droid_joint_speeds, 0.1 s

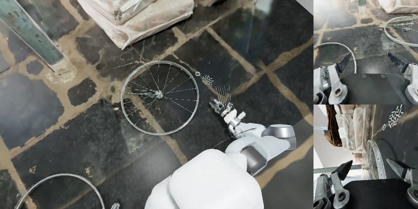R joints -81 36 -15 57 147 -1 -65, 330 -497 157, 98 10 -15, -14 -13 -98, 101. L joints 145 -69 -64 -121 -33 -6 23, 171 389 295, 80 -14 -58, -16 -99 2, 101. Camera 133 76 1453, 27 -17 -95, -54 -84 0

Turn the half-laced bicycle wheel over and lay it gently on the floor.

[0.03, 0.05, -0.01, -0.04, -0.02, -0.02, 0.00, 0.00, 0.00, 0.00, 0.00, 0.00, 0.00, 0.00, 0.00, 0.00]
